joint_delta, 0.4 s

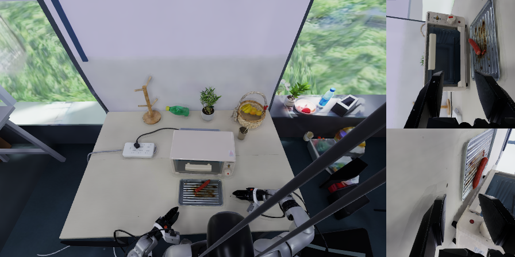R joints -51 -69 53 18 -58 -59 -21, 273 -115 38, 20 82 -53, 4 53 84, 40. L joints 37 31 37 -31 25 -54 -23, 175 161 121, 76 -62 -19, -23 1 -97, 38. Camera -59 76 976, 62 2 -78, 0 -100 -2

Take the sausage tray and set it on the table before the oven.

R501496496501501497492500 L505499503504501510494501
